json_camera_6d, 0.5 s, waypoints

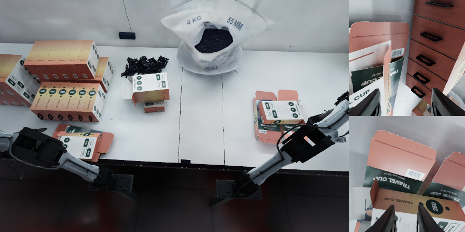R 627 55 897, -4 38 92, -96 23 -14, 22. L -631 90 946, 19 -25 95, -5 -97 -24, 50. Camera 987, -1 -50 -87
{"right": {"position": [0.627, 0.055, 0.897], "rotation": [0.261, 0.897, -0.356, -0.964, 0.226, -0.139], "gripper": 0.022}, "left": {"position": [-0.631, 0.090, 0.946], "rotation": [-0.981, 0.002, 0.195, -0.051, -0.969, -0.243], "gripper": 0.050}}

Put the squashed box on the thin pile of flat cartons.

{"right": {"position": [0.626, 0.054, 0.897], "rotation": [0.263, 0.899, -0.351, -0.964, 0.228, -0.139], "gripper": 0.022}, "left": {"position": [-0.642, 0.063, 0.897], "rotation": [-0.991, -0.052, 0.120, 0.019, -0.964, -0.265], "gripper": 0.050}}
